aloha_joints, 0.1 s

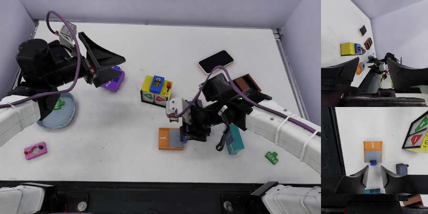R joints 31 83 52 -38 -31 -51, 218 -96 77, 0 61 -79, 100 -2 -1, 42. L joints -7 82 45 24 47 -63, 355 118 227, 58 -80 -16, -17 -31 93, 95. Camera -2 8 698, 44 -3 -90, 0 -100 3
[-0.115, 1.429, 0.787, 0.416, 0.812, -1.092, 1.00, 0.544, 1.452, 0.910, -0.660, -0.544, -0.896, 0.45]

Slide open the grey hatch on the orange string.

[-0.115, 1.429, 0.787, 0.416, 0.812, -1.092, 1.00, 0.567, 1.455, 0.936, -0.710, -0.500, -0.930, 0.44]
